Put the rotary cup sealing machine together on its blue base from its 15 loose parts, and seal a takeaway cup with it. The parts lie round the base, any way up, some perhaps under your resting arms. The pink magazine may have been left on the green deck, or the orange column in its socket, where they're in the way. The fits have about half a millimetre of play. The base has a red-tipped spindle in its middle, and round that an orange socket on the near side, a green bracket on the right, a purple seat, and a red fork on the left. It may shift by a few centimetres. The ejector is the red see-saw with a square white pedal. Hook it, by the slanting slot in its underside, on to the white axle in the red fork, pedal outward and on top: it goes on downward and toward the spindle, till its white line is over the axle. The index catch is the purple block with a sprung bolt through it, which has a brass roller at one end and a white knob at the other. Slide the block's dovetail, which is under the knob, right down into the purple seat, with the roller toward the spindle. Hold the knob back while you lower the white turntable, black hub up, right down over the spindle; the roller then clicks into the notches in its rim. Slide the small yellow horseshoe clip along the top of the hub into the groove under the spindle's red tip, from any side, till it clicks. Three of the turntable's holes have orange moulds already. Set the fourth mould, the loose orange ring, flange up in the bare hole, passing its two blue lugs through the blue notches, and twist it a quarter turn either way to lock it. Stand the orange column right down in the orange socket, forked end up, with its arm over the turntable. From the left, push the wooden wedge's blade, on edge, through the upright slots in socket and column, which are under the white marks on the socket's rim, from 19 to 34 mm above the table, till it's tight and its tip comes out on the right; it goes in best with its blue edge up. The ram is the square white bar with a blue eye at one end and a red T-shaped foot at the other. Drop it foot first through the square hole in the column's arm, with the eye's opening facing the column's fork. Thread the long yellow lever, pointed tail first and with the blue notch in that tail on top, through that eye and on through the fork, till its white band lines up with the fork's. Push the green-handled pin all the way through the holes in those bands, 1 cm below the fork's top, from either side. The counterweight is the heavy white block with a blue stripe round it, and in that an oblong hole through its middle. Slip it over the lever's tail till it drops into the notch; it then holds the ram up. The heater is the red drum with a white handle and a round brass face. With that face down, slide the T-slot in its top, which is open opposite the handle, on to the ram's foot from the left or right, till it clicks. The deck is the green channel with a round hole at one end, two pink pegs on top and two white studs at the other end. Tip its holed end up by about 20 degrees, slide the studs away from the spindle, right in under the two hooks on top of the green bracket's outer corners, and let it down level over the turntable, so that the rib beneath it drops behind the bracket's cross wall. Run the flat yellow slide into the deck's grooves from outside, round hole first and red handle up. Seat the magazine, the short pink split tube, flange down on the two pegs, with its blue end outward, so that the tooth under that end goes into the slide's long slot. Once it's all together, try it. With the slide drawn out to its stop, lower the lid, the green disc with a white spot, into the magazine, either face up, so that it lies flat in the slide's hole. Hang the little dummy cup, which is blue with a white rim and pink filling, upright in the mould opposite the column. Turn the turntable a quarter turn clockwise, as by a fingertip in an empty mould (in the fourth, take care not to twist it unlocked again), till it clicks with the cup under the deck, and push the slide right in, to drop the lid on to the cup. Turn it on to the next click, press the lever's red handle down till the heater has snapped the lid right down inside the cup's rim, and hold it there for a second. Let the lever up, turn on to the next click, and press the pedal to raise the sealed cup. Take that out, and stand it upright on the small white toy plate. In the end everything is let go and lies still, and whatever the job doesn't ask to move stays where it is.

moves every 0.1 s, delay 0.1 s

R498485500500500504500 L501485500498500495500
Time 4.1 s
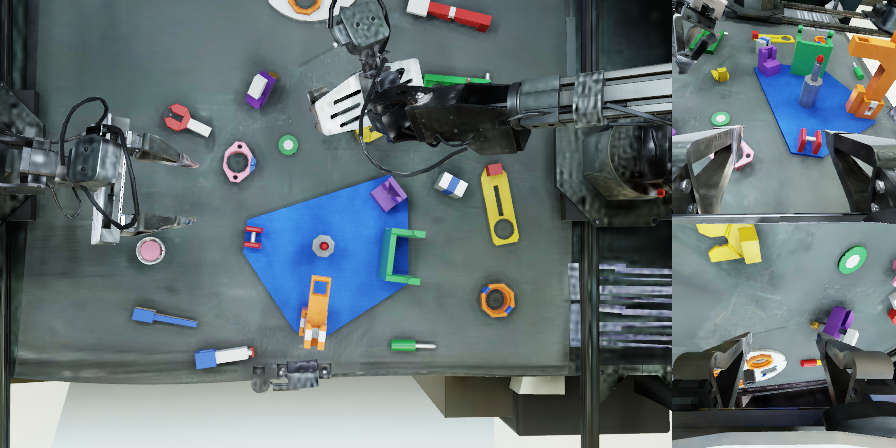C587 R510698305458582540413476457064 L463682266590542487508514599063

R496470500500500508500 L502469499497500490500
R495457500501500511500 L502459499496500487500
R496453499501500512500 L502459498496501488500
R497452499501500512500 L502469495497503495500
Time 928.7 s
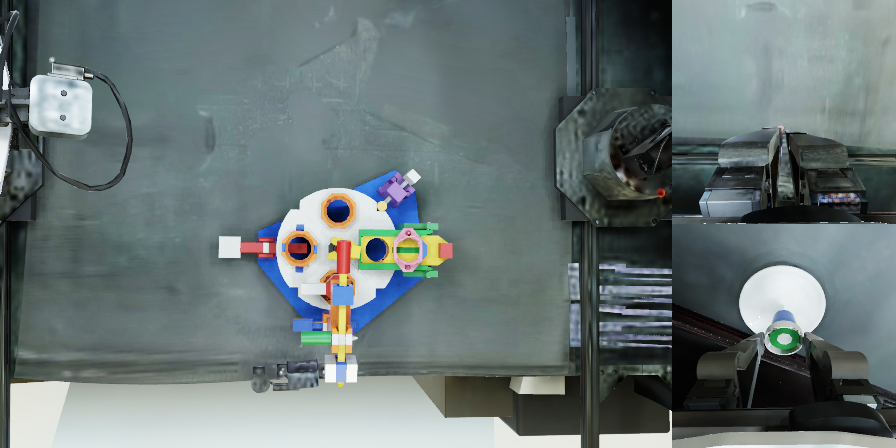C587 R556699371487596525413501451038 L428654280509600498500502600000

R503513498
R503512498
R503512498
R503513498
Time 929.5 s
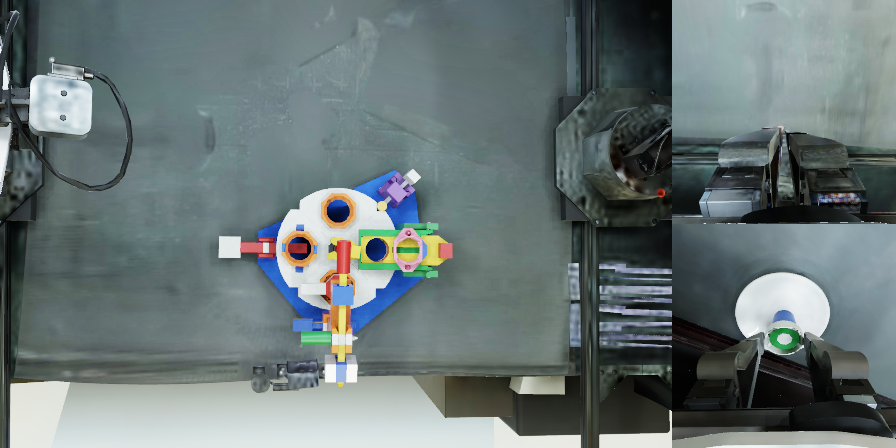C587 R556703371487596525413501451038 L428654280509600498500502600000

R503506497
R503506497
R504506498
R504506497
R504506497
R503505498
R503505498
R503505498
R503505498
R503505498
R503507498
R503509498
R503509498
R503508498
R503508498
R503508497
R503508497
R503507498
R503508497
R503507497
R503507497
R504508498
R503508497
R503507497
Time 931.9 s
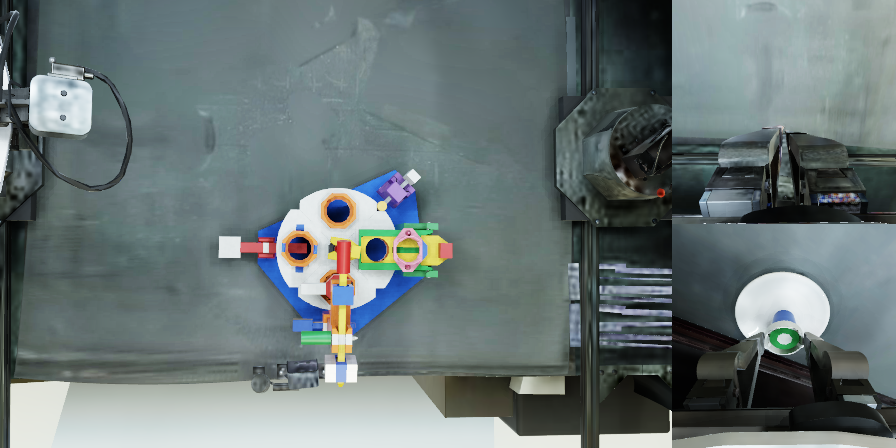C587 R556704372486596526413501451038 L428654280509600498500502600000

R503508498
R503508497
R503508497498500499526
R503508497498500499526
R503507497499500499522
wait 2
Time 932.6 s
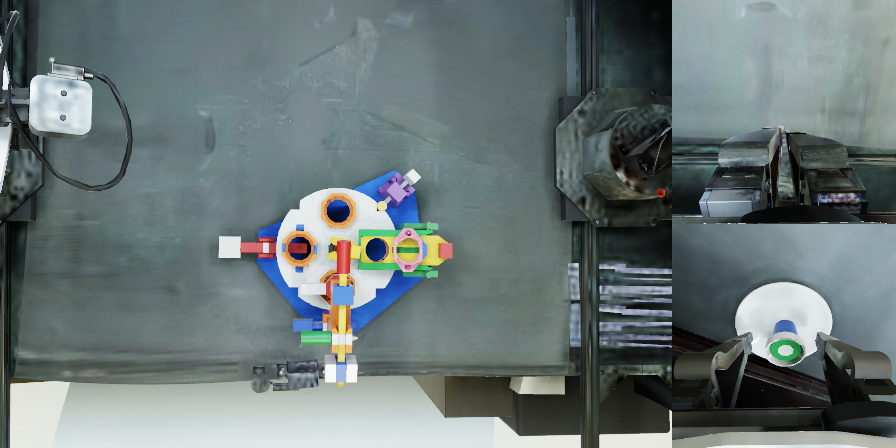C587 R557706371488596524413501451063 L428654280509600498500502600000

R500498501
hold
hold
R499498501
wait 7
R501485498
R502470495
R498460489501498501500
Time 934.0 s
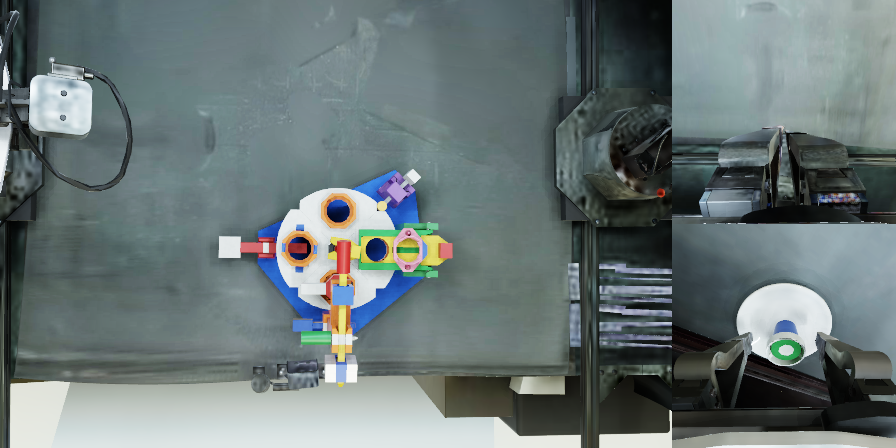C587 R557704370488596524413501451063 L428654280509600498500502600000

R495458485501497501500
R486462474501493501500
R479465464500489500500
R479472459499487499500
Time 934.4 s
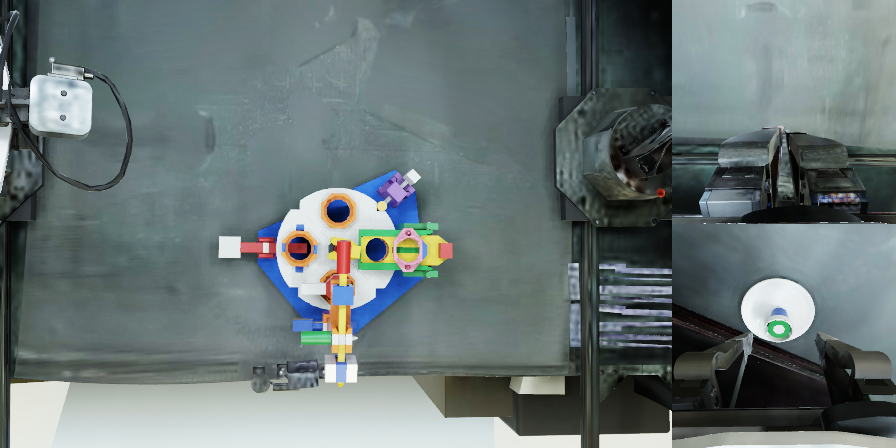C587 R556691364487596524415501448063 L428654280509600498500502600000

R482478459498488498500
R486483463498489499500
R488484463498489499500
R489483462499488499500
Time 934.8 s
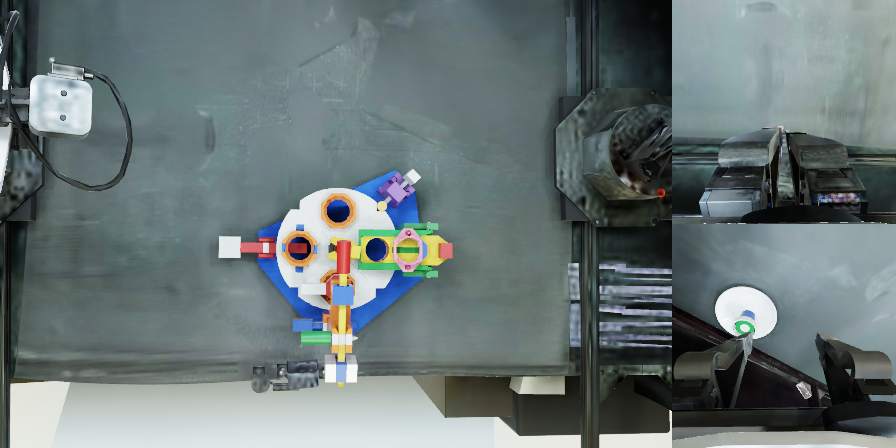C587 R550683351485597521422501438063 L428654280509600498500502600000

R491484462499489498500
R492485461498488498500
R495485460498488498500
R496485462498488498500
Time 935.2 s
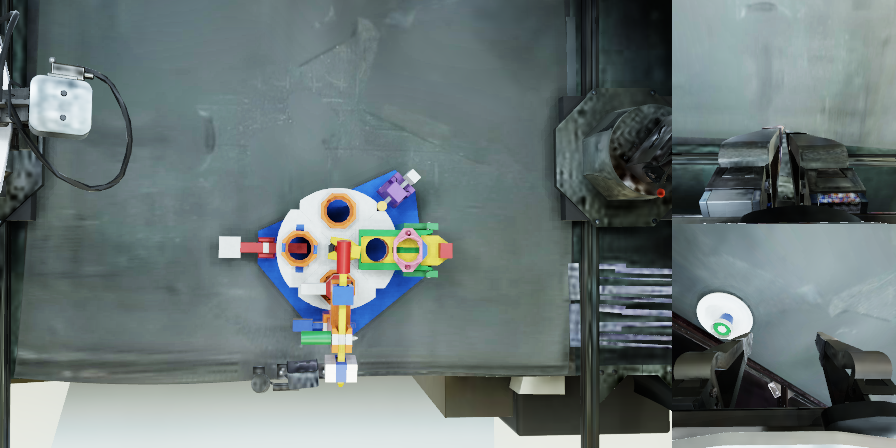C587 R547676337483597517431501428063 L428654280509600498500502600000

R498486460498488497500
R500487459498488497500
R501487461498488498500
R504488460499487497500
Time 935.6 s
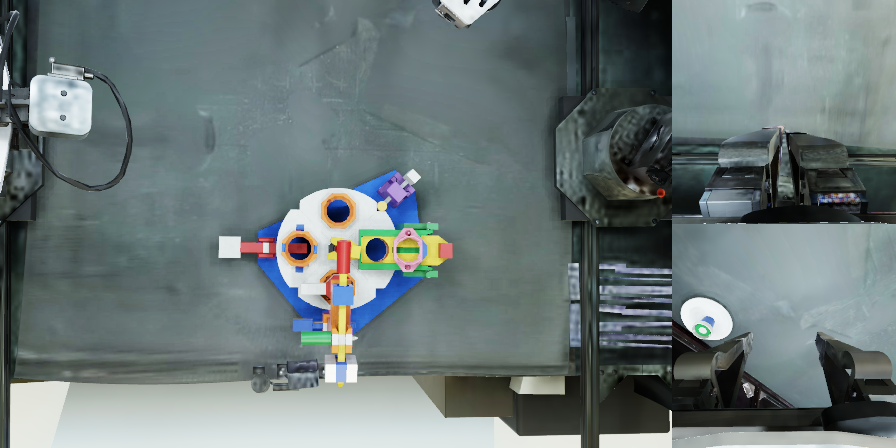C587 R547670324483598514441501419063 L428654280509600498500502600000

R506488460499487497500
R507489461498487497500
R509490462498487497500
R512490462498487497500
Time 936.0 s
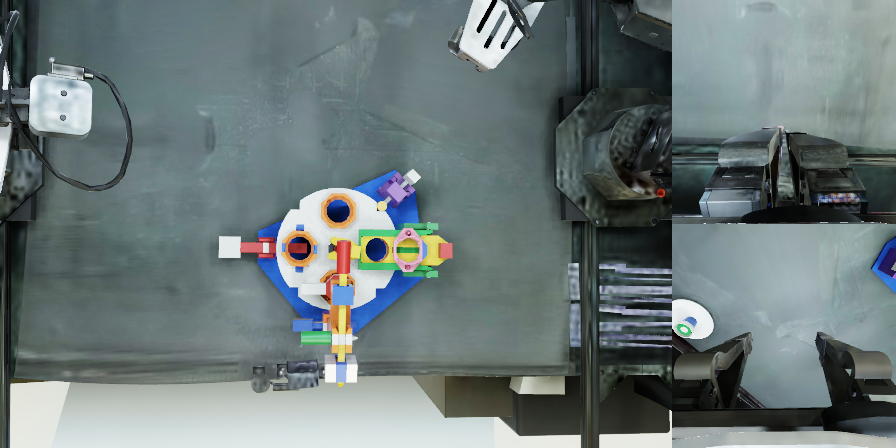C587 R549665312483598511452501412063 L428654280509600498500502600000

R513490463499487496500
R515490463499486496500
R518491464499486496500
R519492466498486496500
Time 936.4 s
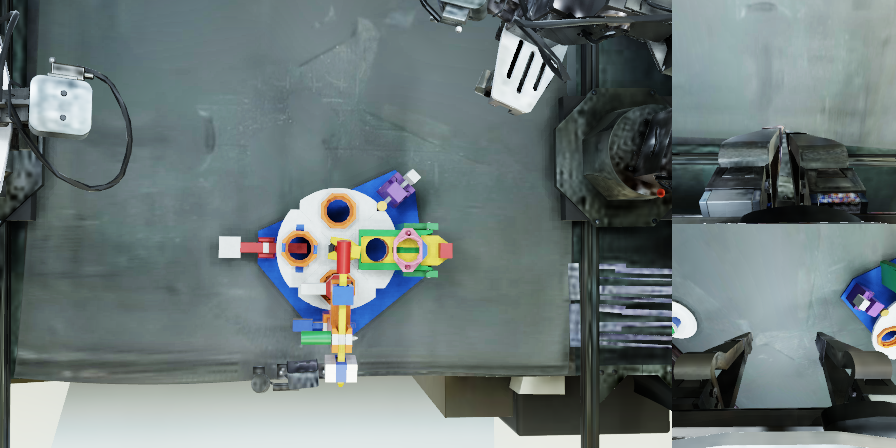C587 R554660299484598508465502406063 L428654280509600498500502600000

R521493467498485496500
R523494469499485496500
R523495471499486495500
R515497479499490496500
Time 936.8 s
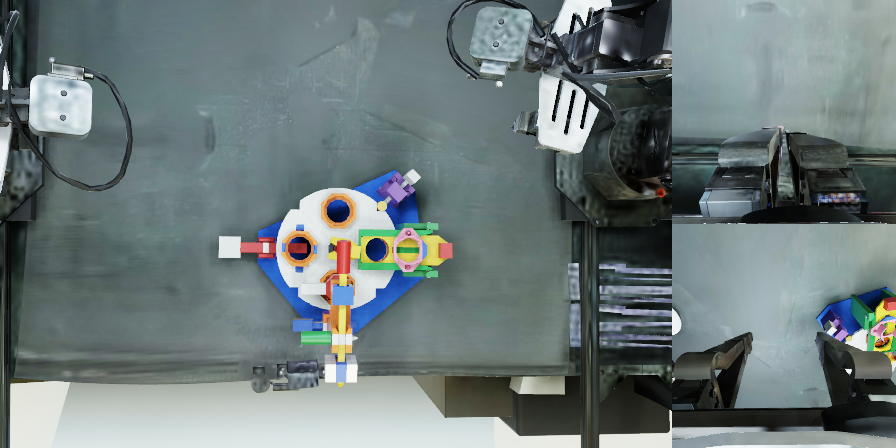C587 R562657288485599504480501402063 L428654280509600498500502600000

R513499484499492496500
R513500486499492496500
R513500486499492496500
R511501488500492496500
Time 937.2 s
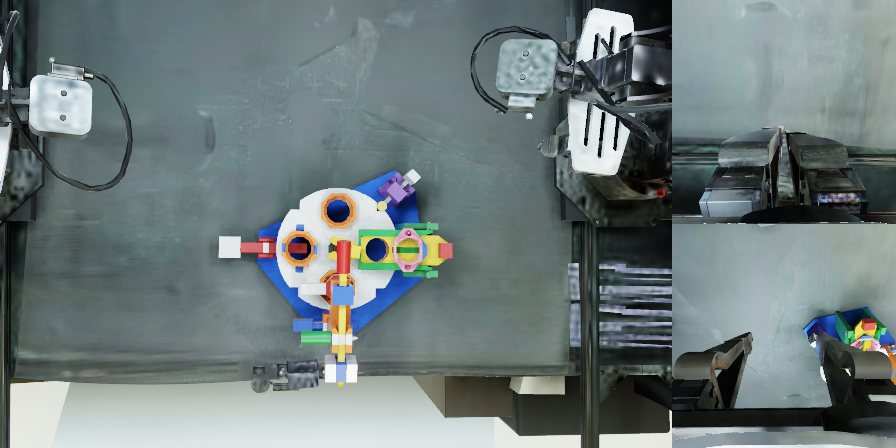C587 R566655284486599503487501401063 L428654280509600498500502600000

R509501490500493497500
R507501492500494497500
R506502493500495497500
R506502493500495496500
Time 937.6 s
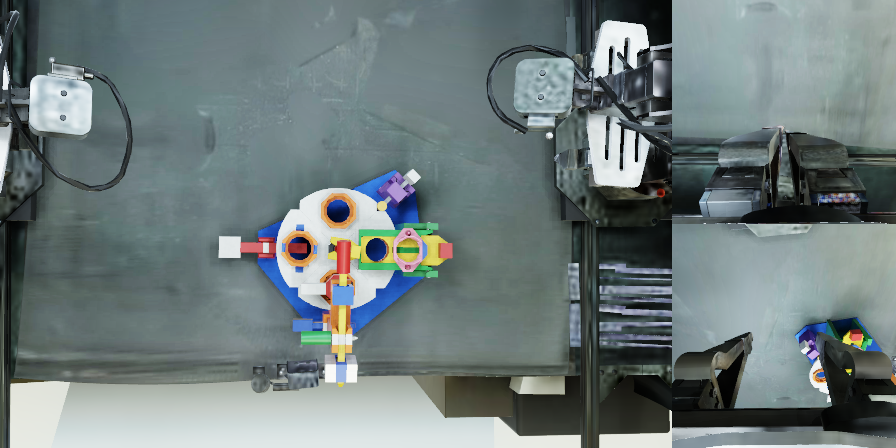C587 R570654281486599502493501400063 L428654280509600498500502600000

R506502493500495496500
R505502494499496497500
R502502496500497497500
R500503497500498497500
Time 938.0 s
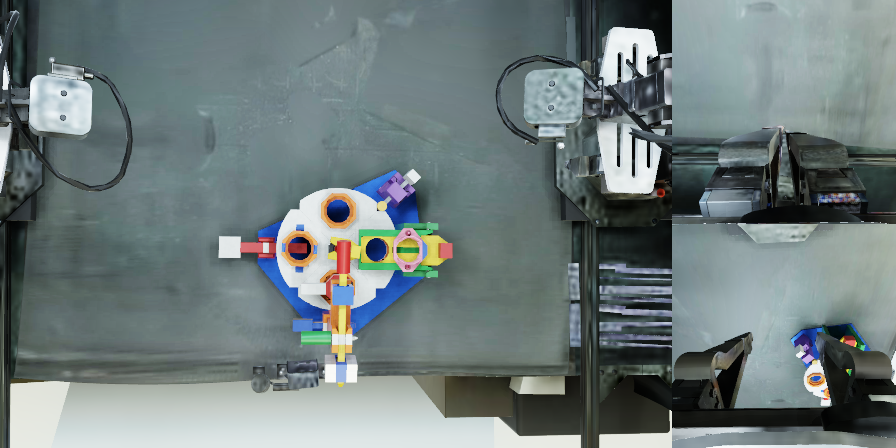C587 R572654280487599502496501400063 L428654280509600498500502600000

R499503497500498497500
R499503498500498497500
R499503498500498497500
R499503498500498497500
R498503498
R498503498
R498502499
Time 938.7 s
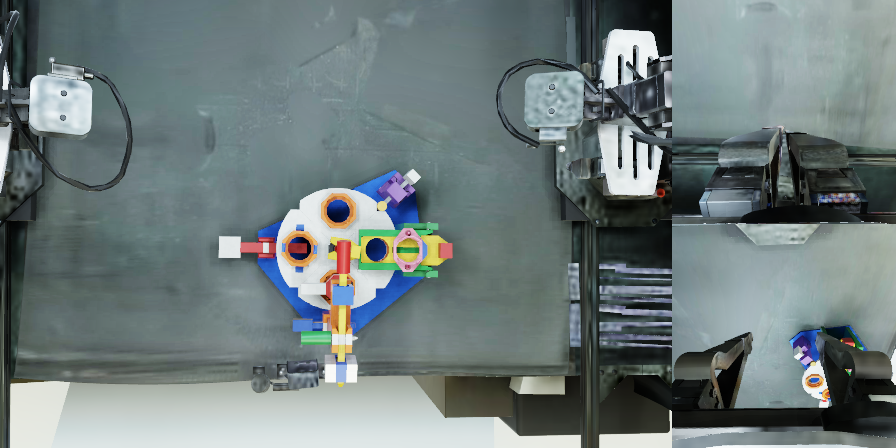C587 R572654279488599501497501400063 L428654280509600498500502600000

R499502500
R499502499
R498502499
R498502499
R498502499 L500500501500500500540
R498502499 L500500501500500500540
R498502499 L500500500500500500540
R498501499 L500500500500500500533
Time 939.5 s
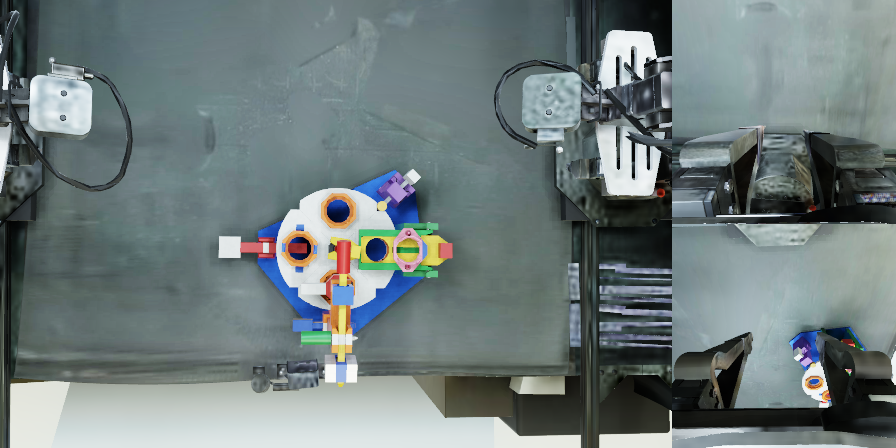C587 R572655279489599501497501400063 L428654280509600498500502600043

L500500500500500500519
L500500500500500500508
hold
hold
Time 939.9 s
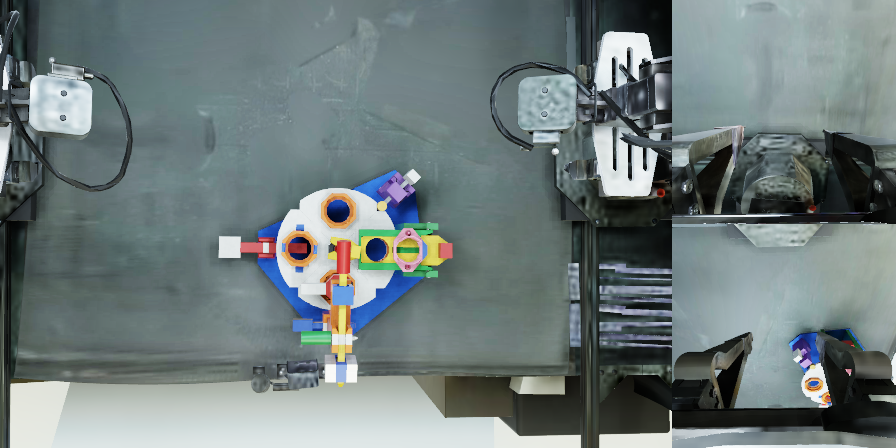C587 R572655279490599501498501400063 L428654280509600498500502600062

hold
hold
hold
hold
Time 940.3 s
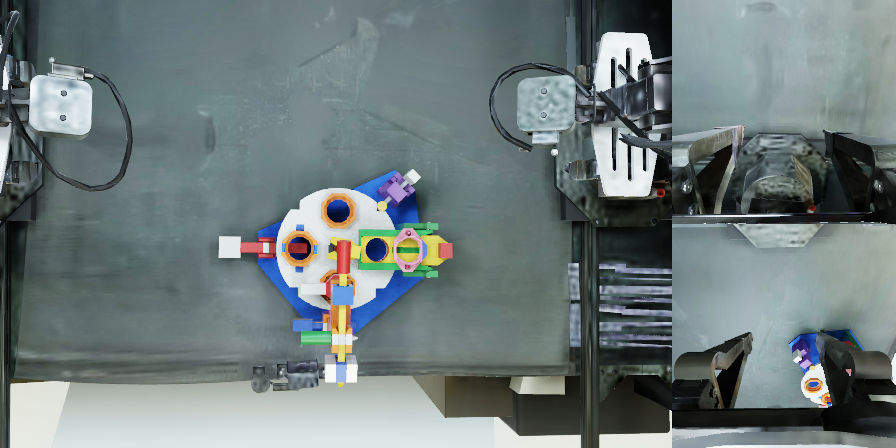C587 R572655279490600501498501400063 L428654280509600498500502600062

hold
hold
hold
hold
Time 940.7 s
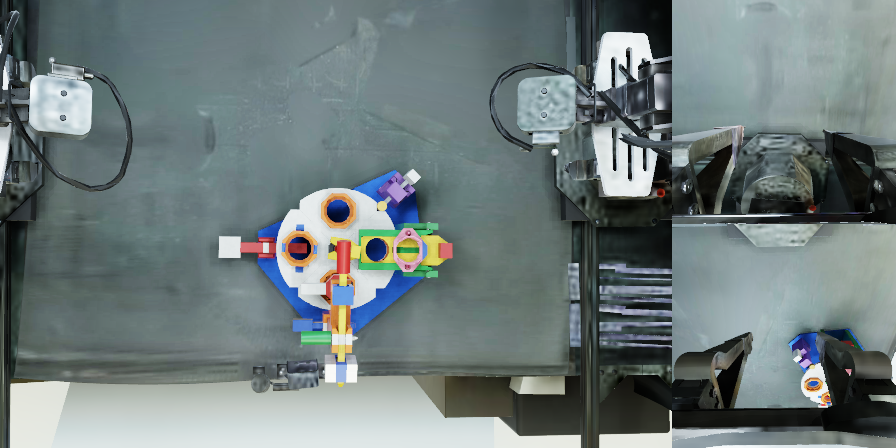C587 R572655279490599501498501400063 L428654280509600498500502600062

hold
hold
hold
hold
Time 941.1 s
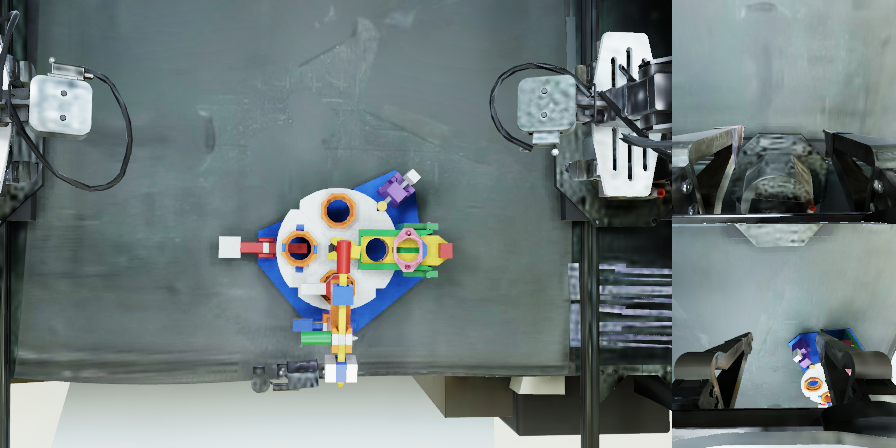C587 R572655279490599501498501400063 L428654280509600498500502600062

done
